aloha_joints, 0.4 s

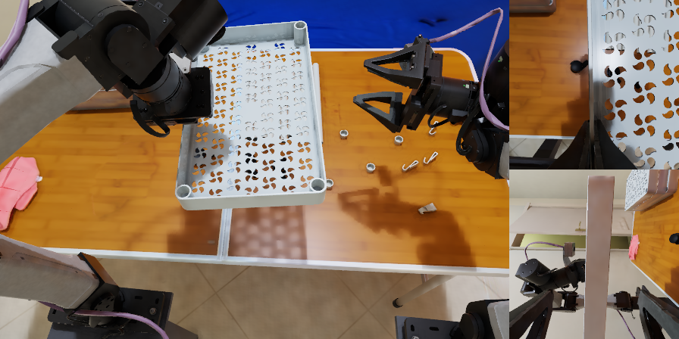R joints 7 84 43 42 -72 89, 320 -107 292, 18 98 0, 2 0 -100, 72. L joints -38 83 91 -79 -15 -43, 260 159 279, 41 1 -91, 11 -99 4, 2. Camera -73 2 704, 49 9 -87, 10 -99 -5
[-0.670, 1.442, 1.590, -1.385, -0.258, -0.750, 0.02, 0.126, 1.473, 0.753, 0.728, -1.264, 1.555, 0.80]

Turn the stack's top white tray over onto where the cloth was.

[-0.581, 1.286, 1.298, -1.316, -0.315, -0.907, 0.00, 0.014, 1.386, 0.692, 0.418, -1.048, 1.375, 0.80]
